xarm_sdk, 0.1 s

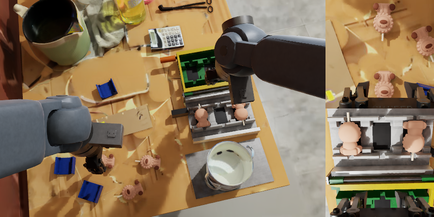R 535 -96 80, 26 5 -97, -17 98 0, 43. L 315 205 74, 0 0 -100, -100 2 0, 56. Camera 158 -8 868, 35 8 -93, 3 -100 -7
right.set_servo_cartesian([535.4, -95.7, 80.0, 179.8, 15.1, -170.0])
right.set_gripper_position(358)
left.set_servo_cartesian([315.2, 204.6, 73.6, 179.8, -0.1, -91.2])
left.set_gripper_position(460)

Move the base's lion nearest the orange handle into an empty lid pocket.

right.set_servo_cartesian([506.3, -82.6, 77.8, 179.5, 14.8, -169.6])
left.set_gripper_position(467)
